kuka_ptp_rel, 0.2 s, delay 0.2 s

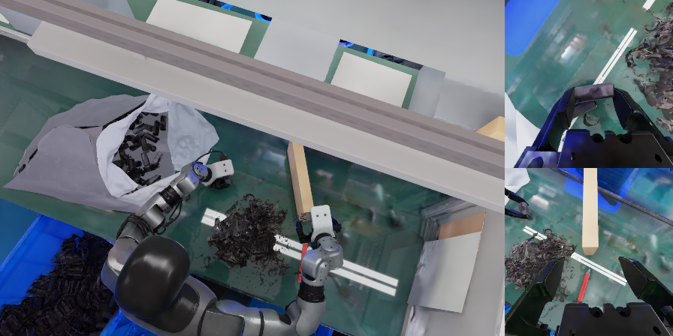R joints -38 -62 -6 -6 19 72 59, 323 -258 185, 54 32 -78, 49 -87 -1, 81. L joints -61 21 -30 34 0 49 -45, 375 55 39, 31 -43 -85, -82 -57 -1, 51. Camera 113 -166 1181, 28 13 -95, 39 -92 -1

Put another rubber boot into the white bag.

R: GRIP(81.8)
L: PTP_REL {A1 5.07, A2 6.02, A3 9.44, A4 -5.63, A5 -2.36, A6 0.28, A7 -0.31}
L: GRIP(10.0)
